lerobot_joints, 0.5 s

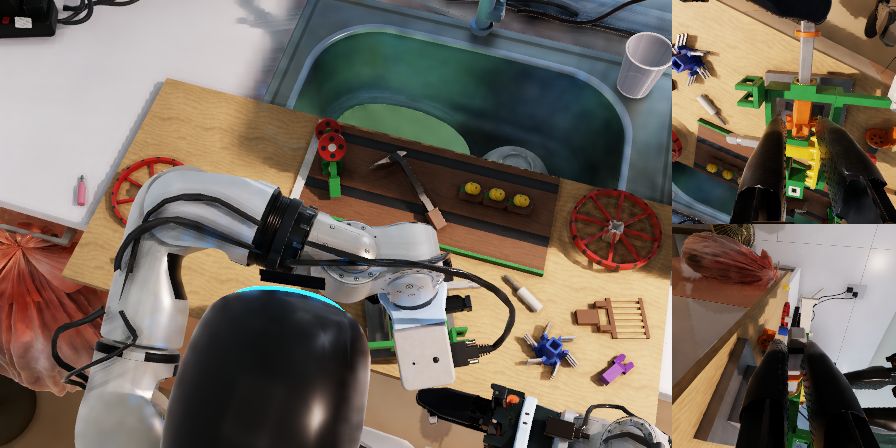R joints 23 -69 0 -17 -71 -61 -40, 128 -112 90, 18 96 -20, -2 21 98, 9. L joints -116 21 -83 -10 -23 26 -69, 194 -92 137, 7 -17 -98, -26 95 -18, 20. Camera -90 -50 860, 47 8 -88, 16 -99 0
{"right_j1.pos": 23.0, "right_j2.pos": -69.1, "right_j3.pos": -0.4, "right_j4.pos": -17.0, "right_j5.pos": -70.5, "right_j6.pos": -60.8, "right_j7.pos": -39.5, "right_grip.pos": 11, "left_j1.pos": -116.5, "left_j2.pos": 20.8, "left_j3.pos": -82.8, "left_j4.pos": -10.3, "left_j5.pos": -23.3, "left_j6.pos": 25.8, "left_j7.pos": -69.4, "left_grip.pos": 26}

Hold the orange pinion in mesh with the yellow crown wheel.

{"right_j1.pos": 21.5, "right_j2.pos": -68.6, "right_j3.pos": -0.1, "right_j4.pos": -16.2, "right_j5.pos": -69.5, "right_j6.pos": -60.0, "right_j7.pos": -38.7, "right_grip.pos": 0, "left_j1.pos": -116.5, "left_j2.pos": 20.8, "left_j3.pos": -82.8, "left_j4.pos": -10.3, "left_j5.pos": -23.3, "left_j6.pos": 25.8, "left_j7.pos": -69.4, "left_grip.pos": 24}
